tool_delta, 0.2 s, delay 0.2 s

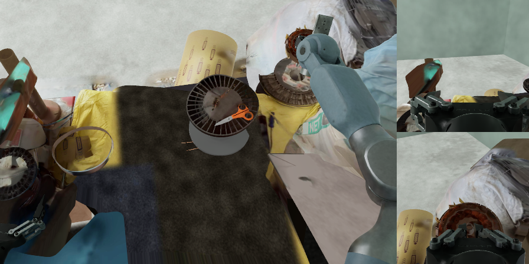R 353 912 809, 19 67 71, 96 2 -28, 15. L -383 766 254, 6 27 96, 100 0 -6, 104. Camera 1106, 0 88 47, 100 0 0

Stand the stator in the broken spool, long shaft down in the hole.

R514506503498503499485
